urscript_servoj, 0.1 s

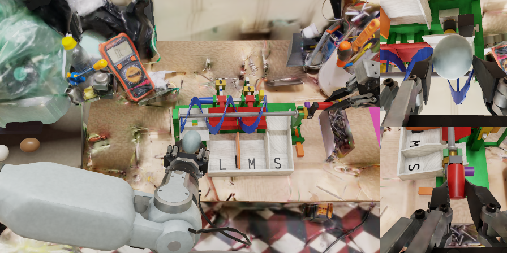R joints 7 34 -62 62 36 14 -65, 493 -270 166, -1 64 -77, 100 3 1, 18. L joints 5 -56 84 -112 97 17 73, 413 50 126, 76 -11 -65, 14 99 0, 44. Camera 103 46 844, 44 1 -90, 1 -100 -1
servoj([0.1255, 0.5981, -1.0855, 1.0828, 0.6302, 0.2402, -1.1327]) # right
rq_move(206) # right
servoj([0.0888, -0.9749, 1.4713, -1.9575, 1.6977, 0.3018, 1.2785]) # left
rq_move(134) # left

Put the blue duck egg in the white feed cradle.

servoj([0.1255, 0.5975, -1.0857, 1.0839, 0.6299, 0.2401, -1.1327]) # right
rq_move(255) # right
rq_move(255) # left
